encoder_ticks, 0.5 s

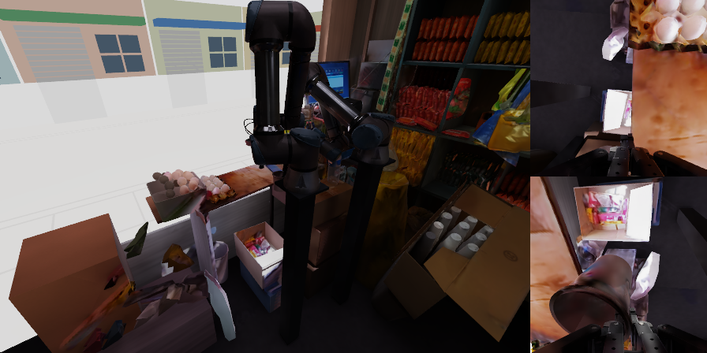R joints 108 -31 149 -232 -62 -66, 274 117 69, 20 56 -80, -98 7 -20, 9. L joints 64 -78 149 -161 -90 60, 339 220 148, 0 0 -100, 100 8 0, 1. Camera -638 843 717, 73 -48 -48, -55 -83 0
3273,1697,3741,-587,1343,1301,9,2771,1163,3747,213,1028,2726,1

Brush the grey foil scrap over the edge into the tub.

3309,1602,3741,-518,1301,1361,0,2817,1096,3750,276,1028,2773,16
